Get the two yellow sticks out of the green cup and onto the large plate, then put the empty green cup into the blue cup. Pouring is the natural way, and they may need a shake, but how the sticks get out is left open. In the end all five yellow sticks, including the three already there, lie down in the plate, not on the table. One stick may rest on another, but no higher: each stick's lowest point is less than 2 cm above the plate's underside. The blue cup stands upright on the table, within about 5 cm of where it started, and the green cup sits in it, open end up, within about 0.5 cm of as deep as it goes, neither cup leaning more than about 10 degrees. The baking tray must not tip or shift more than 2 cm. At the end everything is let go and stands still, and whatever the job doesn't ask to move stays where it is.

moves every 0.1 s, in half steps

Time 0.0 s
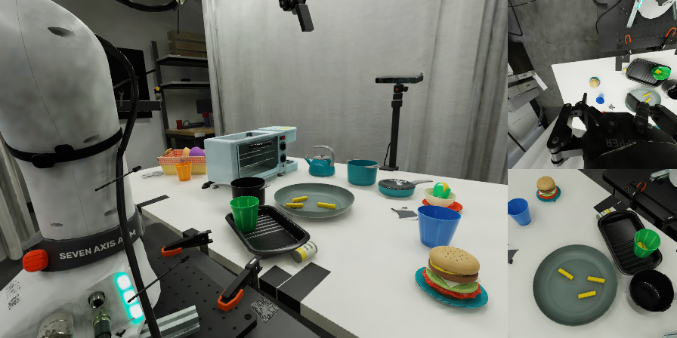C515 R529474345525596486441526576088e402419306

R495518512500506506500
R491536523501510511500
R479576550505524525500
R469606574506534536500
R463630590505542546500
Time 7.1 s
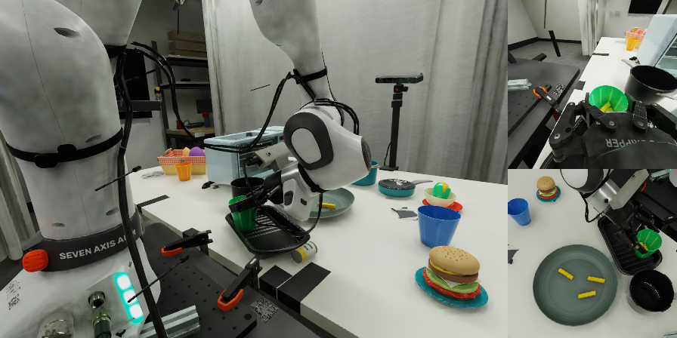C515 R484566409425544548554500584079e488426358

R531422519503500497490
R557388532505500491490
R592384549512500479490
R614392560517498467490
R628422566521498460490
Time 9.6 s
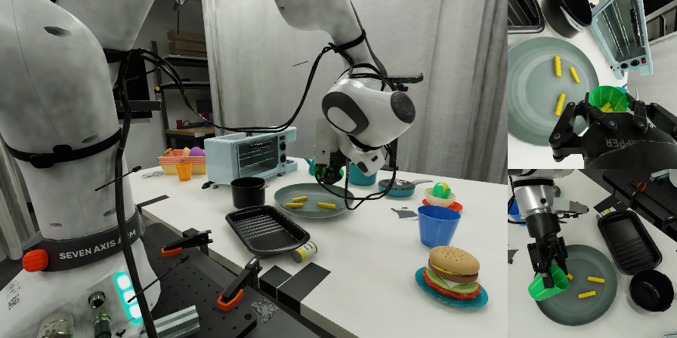C515 R550556447474556579520423561079e494432360

hold
hold
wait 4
R500508500502494488490
R500516500505488475490
R497528500508480454490
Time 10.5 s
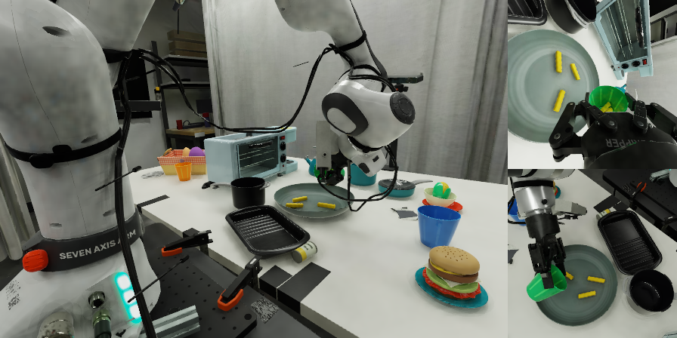C515 R551557447476557579511421560079e494433360

R496538499512474439490
R491538498512472434490
R490536494510470432490
R490528494510472435490
R492520494509472437490
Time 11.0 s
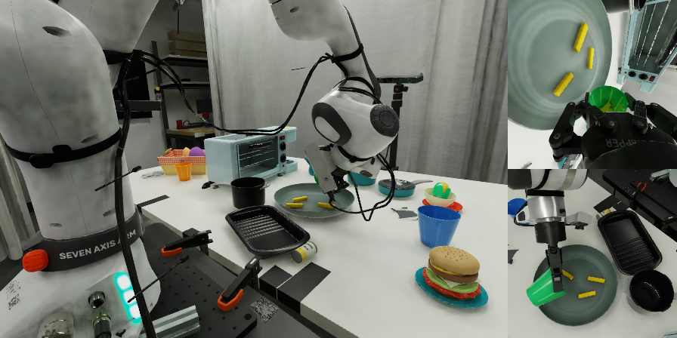C515 R551564448487558581468421552079e495434362

R492512494508474441490
R492506494508474444490
R492502494508474444490
R492498494508476444490
R494496492508476444490
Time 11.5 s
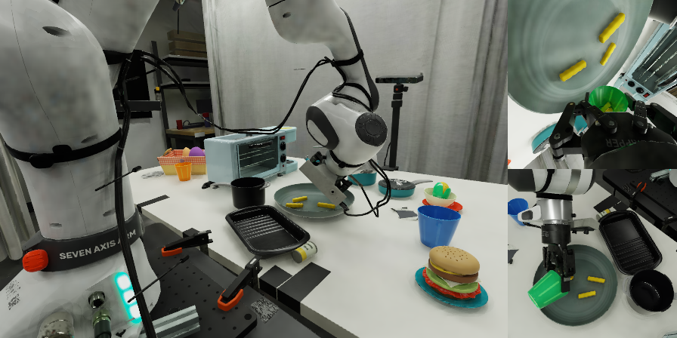C515 R552566448495556583435436540079e495434362

R491496492509476442490
R492494491509476442490
R491492492509474442490
R491490492507478451490
R491488495509480458490
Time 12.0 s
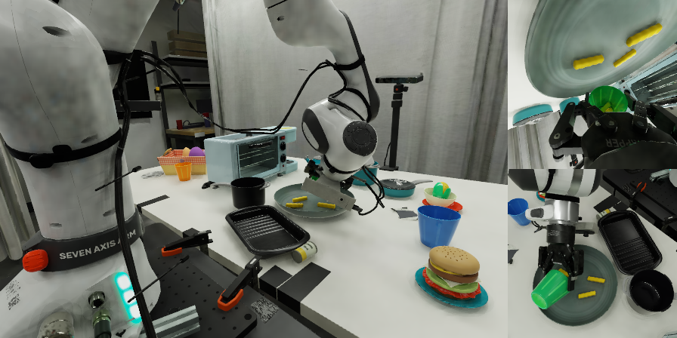C515 R552567448502553585412461527079e495434362

R490486497508486472490
R490486497506490484490
R493486496506494492490
R493484496505496497490
R493484496505498497490
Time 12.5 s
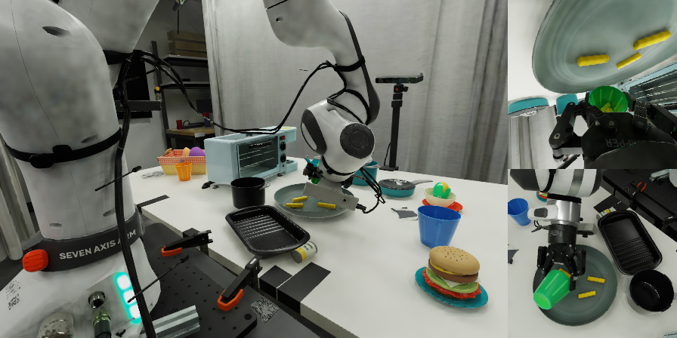C515 R552567448503552585408469523079e495434362

R493486496
R494486495
R494488495
R497488495
R497490497
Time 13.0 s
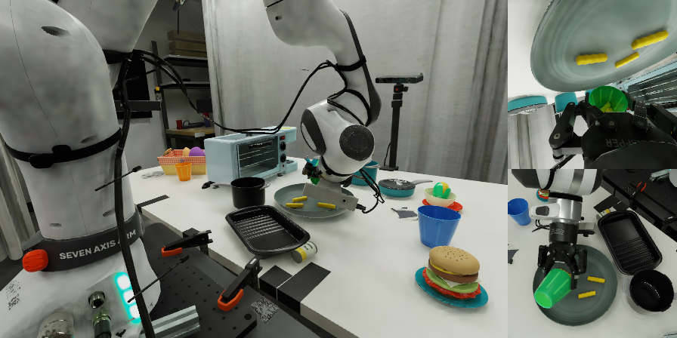C515 R551565447503550587407469521079e494434361

R498494499
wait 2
R499504502
R502504501
R502504501
R502504501
R500504503
R500504503
R500504503
R500504503
R500504503
R502504501
hold
R502504501
hold
R495502503501496496490
R490502505502492488490
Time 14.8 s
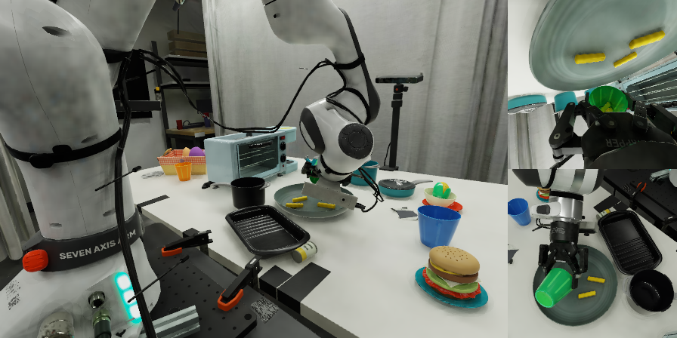C515 R550565447503550587407470521079e494433361

R475500508506486474490
R464500509510480464490
R465500504511478459490
R477500499510478461490
R490498521508486472490
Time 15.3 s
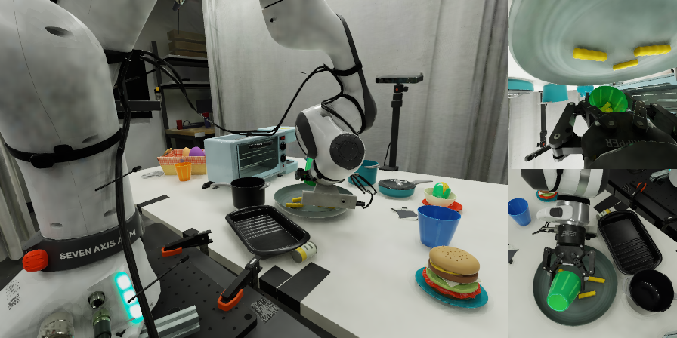C515 R546565449503545589401490508079e494433362

R501496545504492483490
R498496506502496491490e491500514
R494498461501496496490e488488498
R499500486
R504496529
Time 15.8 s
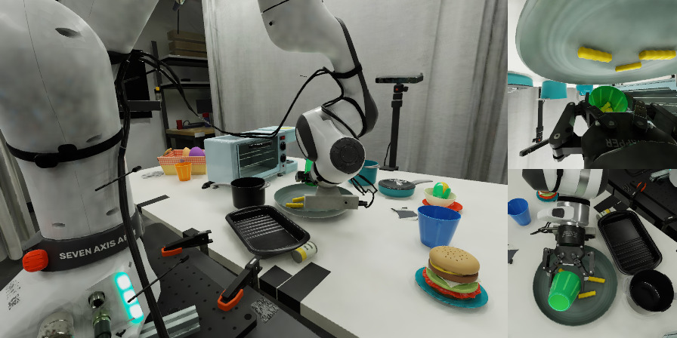C515 R546566449503543590400494507079e493434364

R495492509
R487494468
R491500455
R495498456e493486489
R491490474e491486492
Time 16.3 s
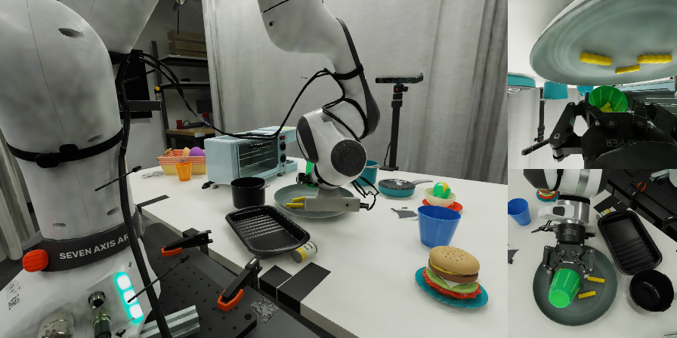C515 R547566447504543590400494507079e493434364

R488486487
R484486494
R484486497
R485486496
R491490495
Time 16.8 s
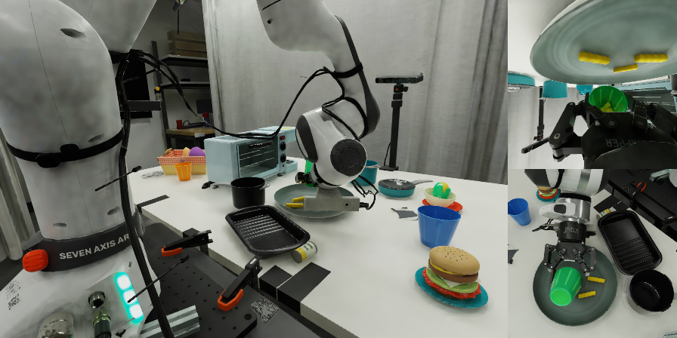C515 R545565446503543590400495506079e492433364

R495494493
R498498496
hold
hold
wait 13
R505492507505502504490
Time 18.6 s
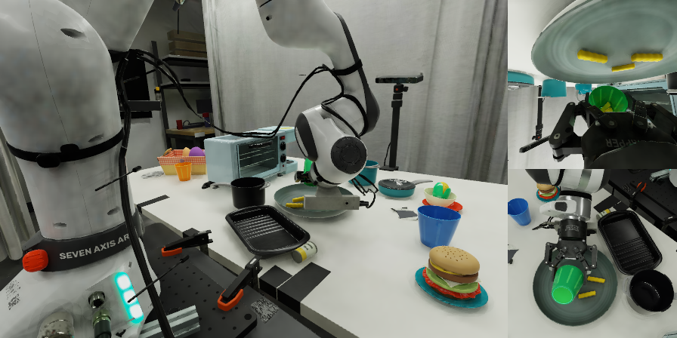C515 R545564446503543590400495505079e492432363

R508482512510504506490
R513462519518506510490
R520450522522506514490
R520456520527508518490
R517466514531510519490
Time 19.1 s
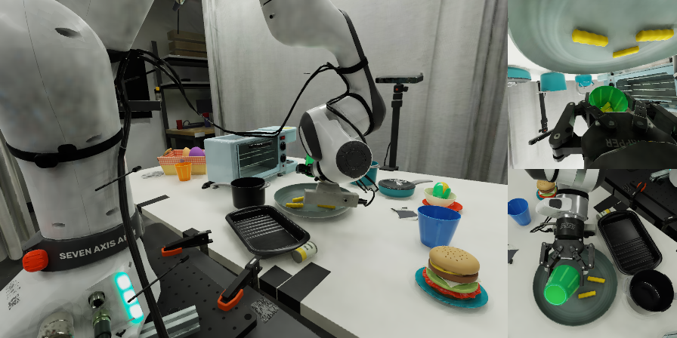C515 R546557449501532595401487506079e492432362

R530408573522508514490
R548348632514506509490e453468515
R524434562505506504490e473484514
R487546463
R493518484496508502490
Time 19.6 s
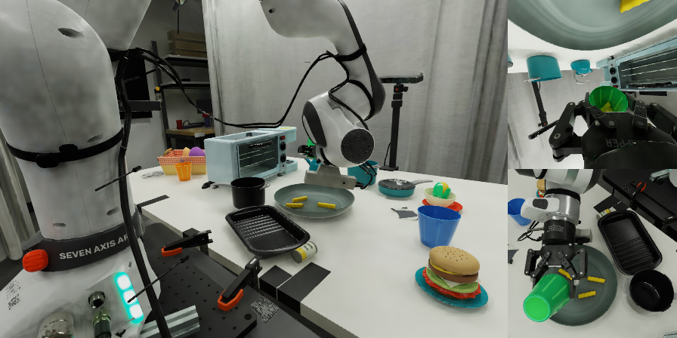C515 R549547458500524597402481505079e491431363

R524440546497508500490
R514478512503506497490
R487558444501504496490
R494516482497506497490
R520432554498506499490
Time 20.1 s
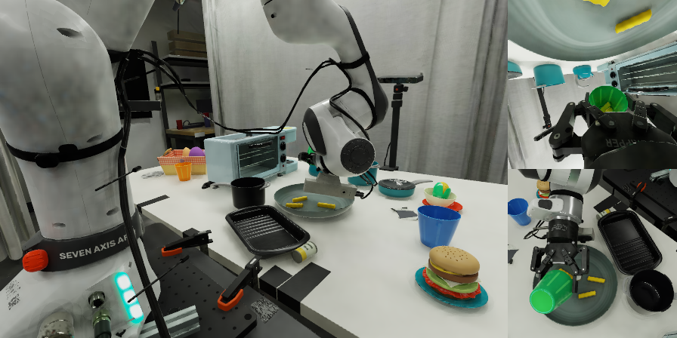C515 R549549456501524597402479506079e492432363

R511464525501504496490
R487536463498504496490
R477572434496506499490
R482572435496506499490
R494536464501506496490
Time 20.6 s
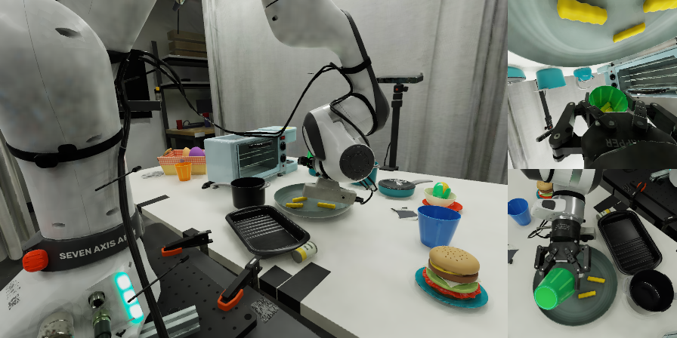C515 R548554452501525597403479507079e493433363

R501506490502504494490
R500494500502502494490
R502492501502502494490
R502492501501504496490
R501494498e489494507
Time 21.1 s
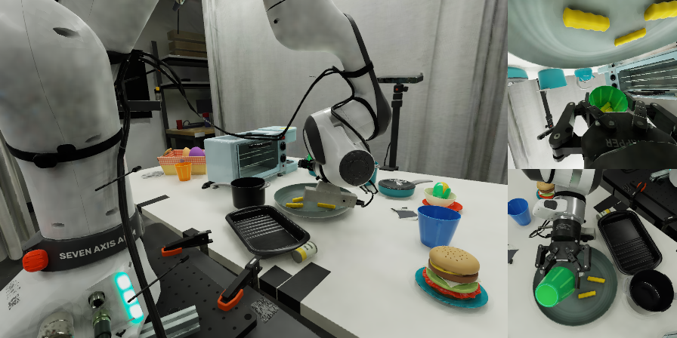C515 R548554452502524597402481507079e494434363

R498496499
R496496499
R496496499
R498496496
R501498496
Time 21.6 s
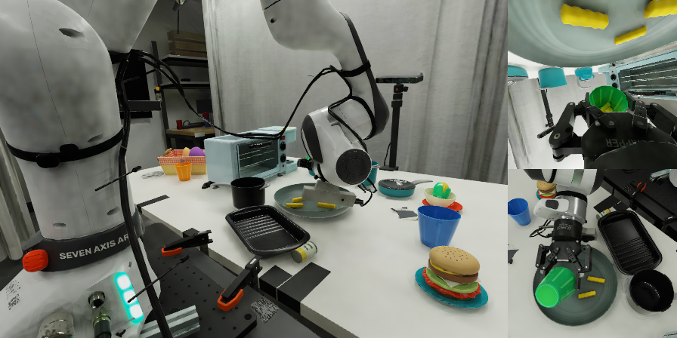C515 R548553452503524597402481508079e493433363

hold
hold
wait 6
R496510499495492493490
R490518497492486488490
R478532495485472474490
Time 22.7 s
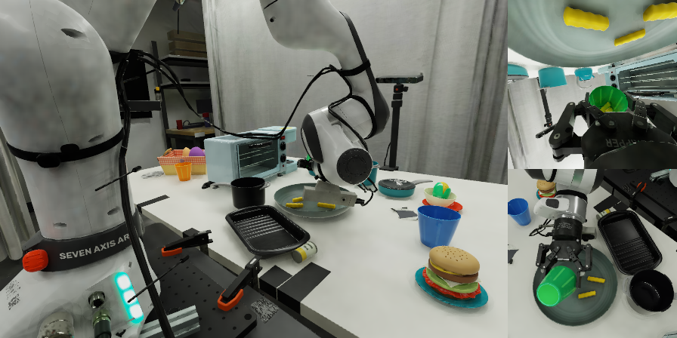C515 R547554451502525597401484506079e493433364

R471546494479462463490
R470556493474454457490
R472566492471452454490
R480564496472458458490
R487558497476464464490e494518535
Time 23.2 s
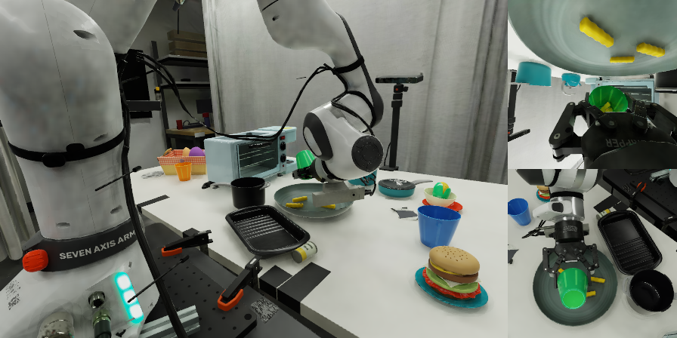C515 R540560450486538591402506482079e491433366

R547416500482476475490e461460490
R605278503487484484490
R552412500492492491490
R469594490495498493490
R480548486491498498490
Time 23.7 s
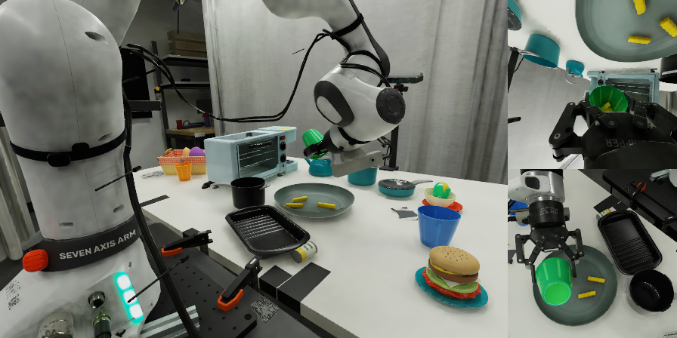C515 R547546450482542589404514474079e485427364

R536424491492498501490
R520496498494500498490
R466618497497500495490
R478562492
R526456494493498499490
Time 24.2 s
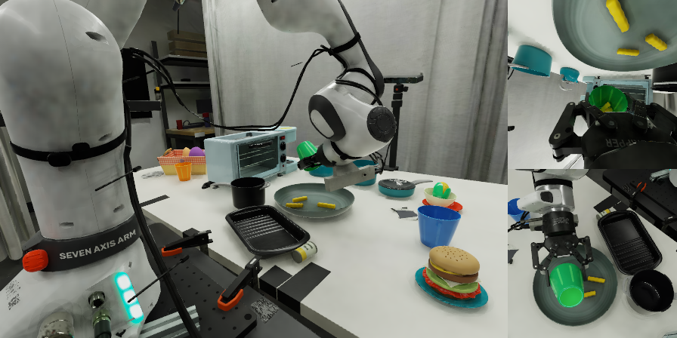C515 R543552450481544588404512473079e487429366

R520494498
R484576500
R460610492
R462614492e540546518
R485574496e530532507
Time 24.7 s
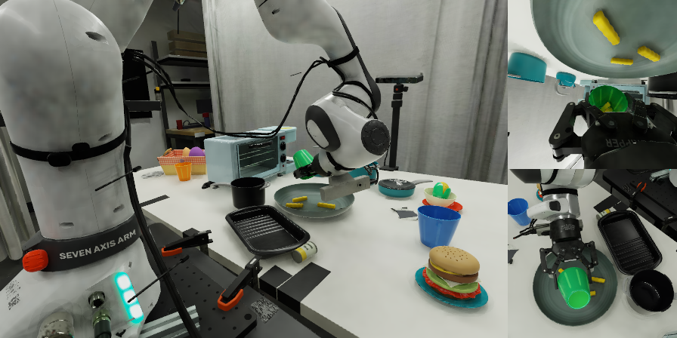C515 R539560449480544587405512472079e489432367

R509532502
R521508502500502494490
R523504504498502493490
R516506503
R506508502
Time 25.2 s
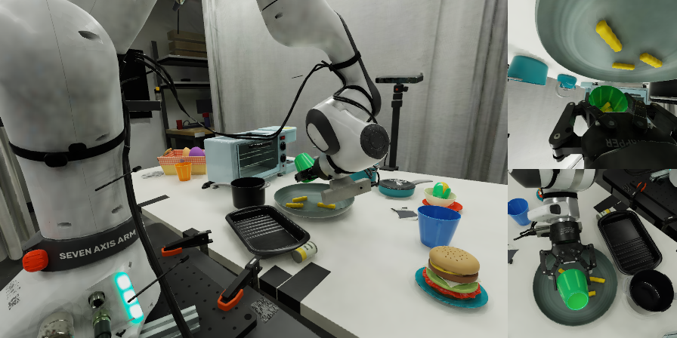C515 R542562449482545587405514473079e491433367

R499508502
R497508500
R498508499
R498506499
hold
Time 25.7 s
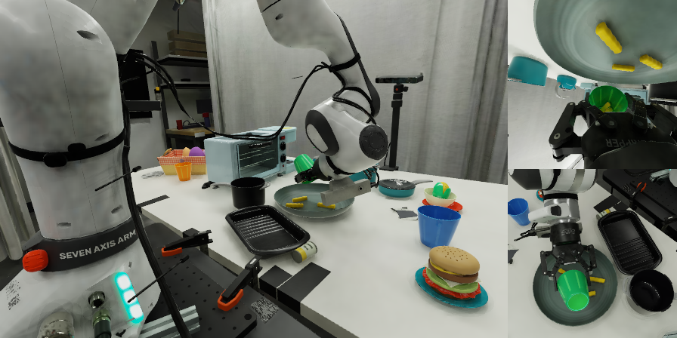C515 R541563449482546587405514473079e491434367

hold
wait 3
R501486496508502506490
R502474491517504511490
R506450484533508520490
R507432477546512529490
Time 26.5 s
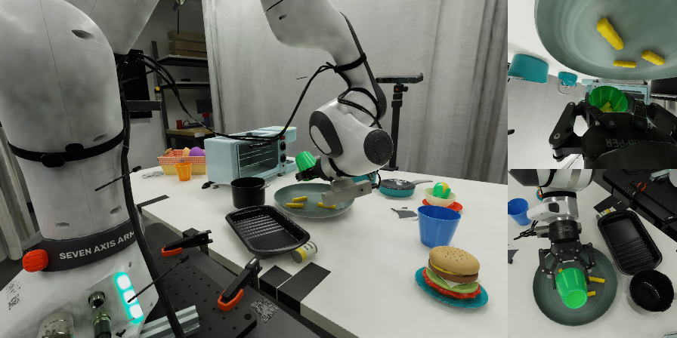C515 R542559449481538591404512475079e493434365

R506434474549514531490
R504444477548514533490
R492318519535508524490
R481188560521504515490
R483354530509502508490e430422480
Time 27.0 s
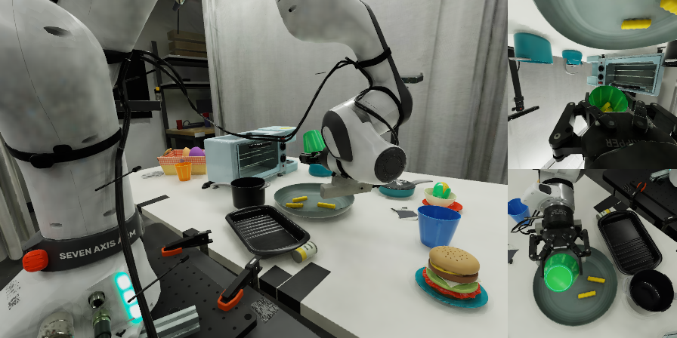C515 R546537450483512598402504483079e495433359

R478562479e523534517
R467506483498502506490
R468374513498502509490e417430469
R486472498503502505490
R494618466
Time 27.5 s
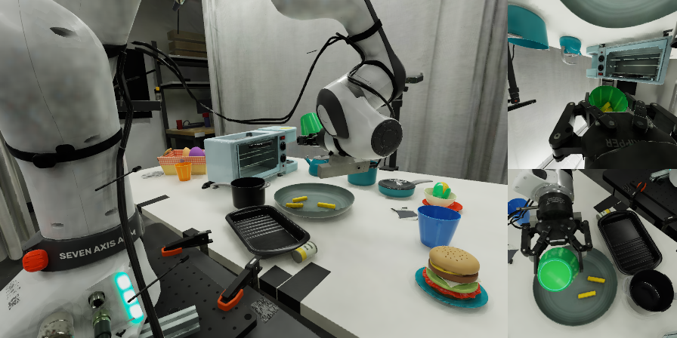C515 R544530451483512598402504482079e490427357

R483518483547502513490
R477362517594500522490e558550494
R496476499541502511490
R515658460460500492490
R506538487487498497490
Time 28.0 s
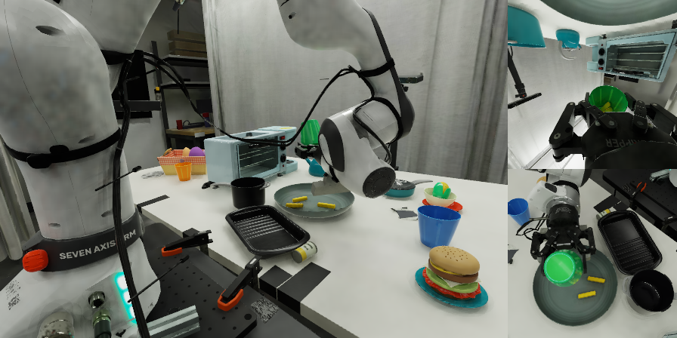C515 R543537449486496599401501486079e498435358

R488332529554496507490
R490436512517494501490
R500642466448496490490
R496540481483498499490
R485334521552496510490
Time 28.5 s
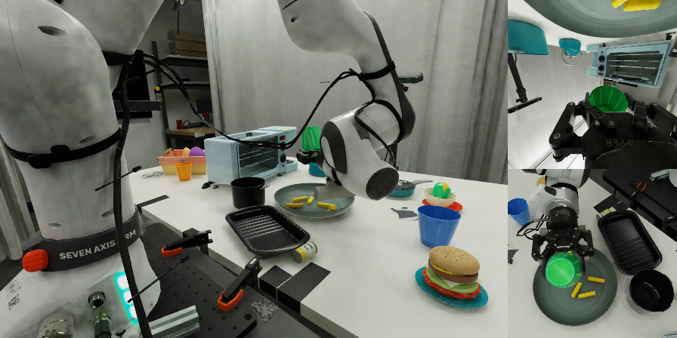C515 R543536449485494599401502485079e498436359

R486436507517496504490
R498636465448498493490
R500680450436498493490
R494626458457496495490
R489554482483496499490
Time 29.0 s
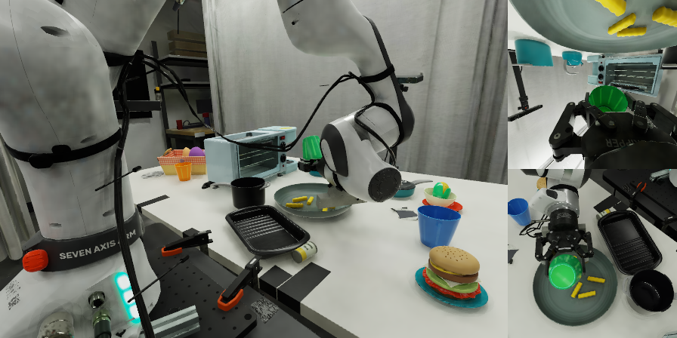C515 R544548446486509599401501486079e499437359

R488520495491494498490
R490508499493494499490
R490504499494494498490
R493502499
R493498499
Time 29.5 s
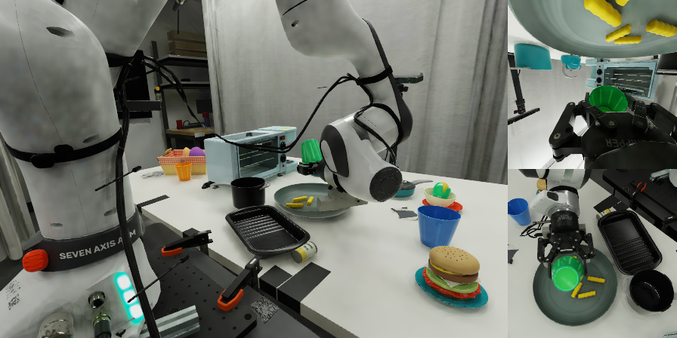C515 R543550446484512598401502483079e499438361

R497496497
R500496497
R500494497
R500494497
R498494499
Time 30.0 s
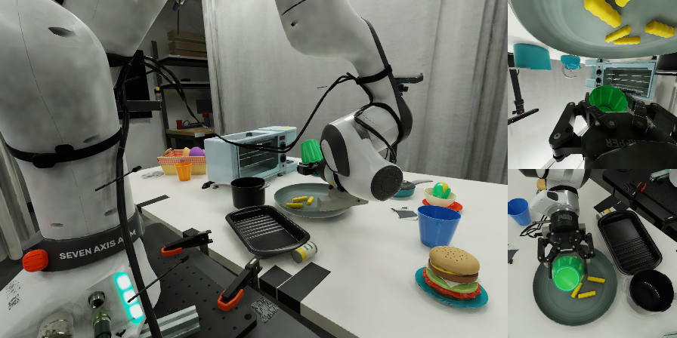C515 R543550446483512598402503483079e498437361

R498496499
hold
hold
hold
hold
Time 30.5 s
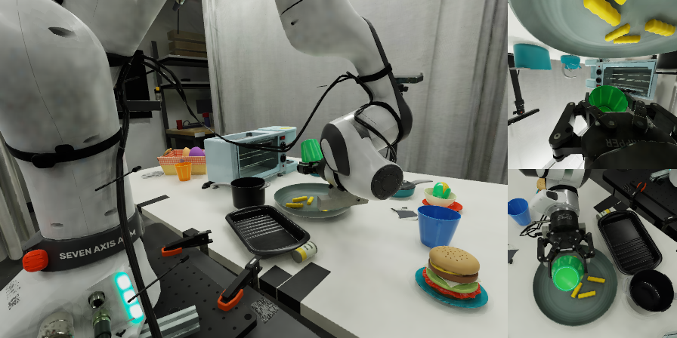C515 R543550446483512598402502483079e498437361

hold
hold
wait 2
R503494497496502515490
R505490494491502526490
R514480483480506551490
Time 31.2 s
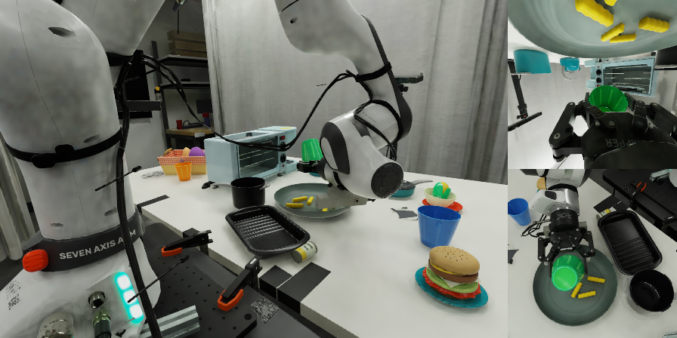C515 R543549445483514598402492484079e497436360

R522470474470508572490
R534464460465512588490
R540460453462514594490
R547462445461520598490
R553468440460522600490
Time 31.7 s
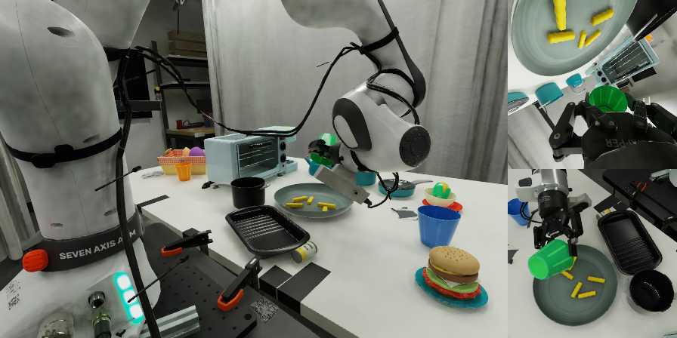C515 R549543437480526594421438500079e493430356

R557474436462526601490
R563480432462528601490
R568486429463530600490
R571488426463532600490
R572490425466534599490
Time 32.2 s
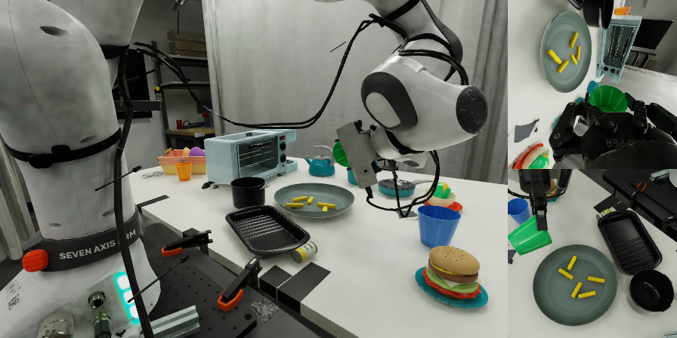C515 R561539422479537590476408532079e493428352

R572490425467534601490
R573494423469536602490
R574500421470536603490
R576510420472538602490
R577518421472538602490
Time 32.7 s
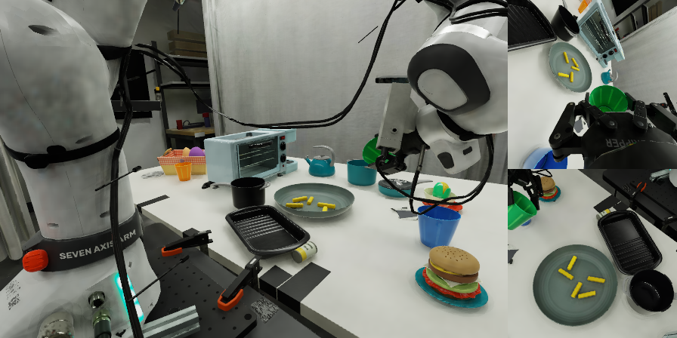C515 R575535406479543588543424548079e496430348

R576524423472538602490
R575528424473538603490
R572532427474540601490
R569536430476540600490e570584473
R560538438479532587490e566584472
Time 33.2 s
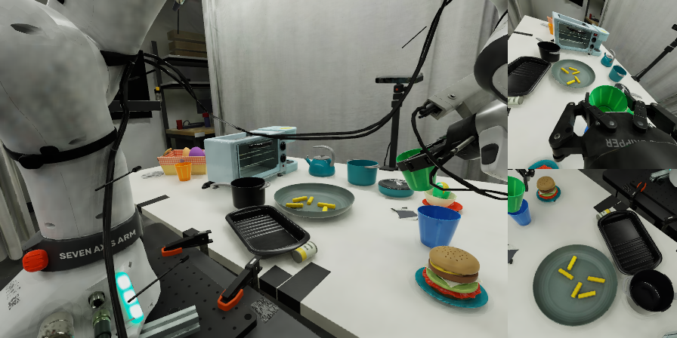C515 R588537390479546586590474536079e504438344

R554536446485524574490
R542532460493512549490
R535532472498504530490
R519528487501496517490
R508522499502494513490
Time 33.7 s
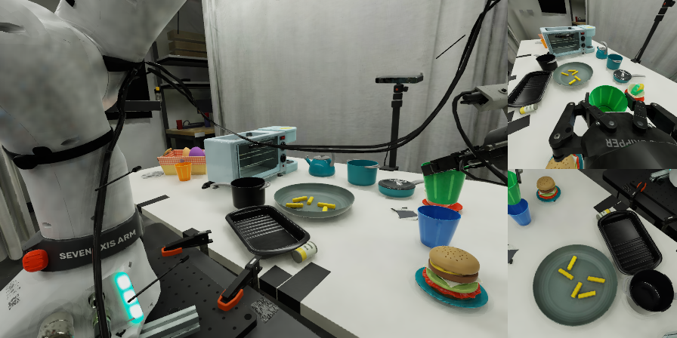C515 R596541381479547586597497525079e510445340

R500516506504492508490
R496512507504492508490
R494510508504492508490
R494510508505494507490
R496512505503496505490
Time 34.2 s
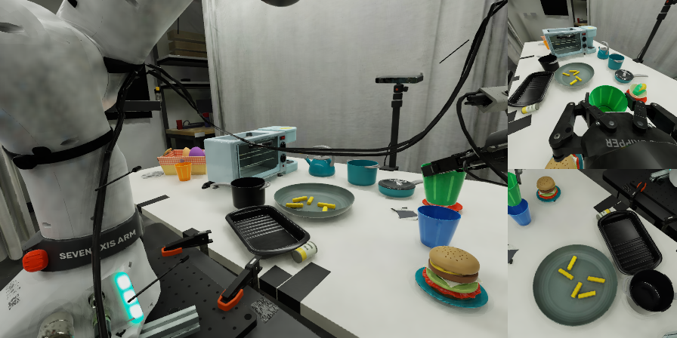C515 R596542382476546586596499528079e512448340

R499510502
R502504501
hold
R502494501
R502494501
